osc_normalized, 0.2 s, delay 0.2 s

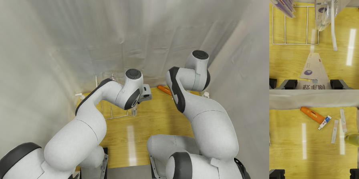R 329 -348 347, -2 -1 -100, 3 -100 0, 78. L 259 -53 312, -6 1 -100, 13 -99 -1, 41. Camera -91 -42 1126, 48 -2 -88, -5 -100 -1

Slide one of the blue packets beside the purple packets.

[0.000, 0.000, 0.000, 0.000, 0.000, 0.000, -1.00, -0.011, 0.135, 0.001, -0.001, -0.006, 0.003, 0.07]
